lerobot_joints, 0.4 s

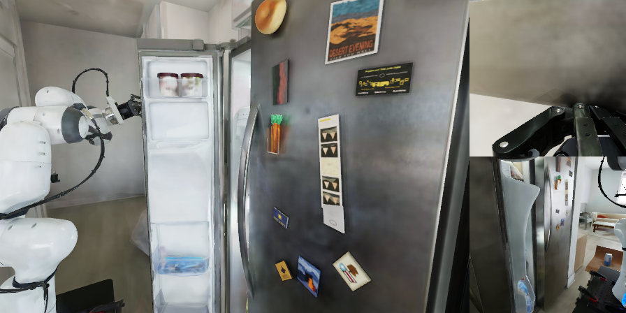R joints 66 17 7 -83 -114 83 7, 442 523 1507, 86 -33 38, 36 -11 -93, 0. Camera 187 -719 1416, 51 84 -16, 85 -52 1
{"j1.pos": 66.3, "j2.pos": 17.5, "j3.pos": 7.0, "j4.pos": -82.9, "j5.pos": -113.5, "j6.pos": 82.8, "j7.pos": 7.1, "grip.pos": 0}

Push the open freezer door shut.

{"j1.pos": 67.5, "j2.pos": 5.5, "j3.pos": 7.9, "j4.pos": -96.3, "j5.pos": -107.2, "j6.pos": 75.4, "j7.pos": 5.1, "grip.pos": 0}
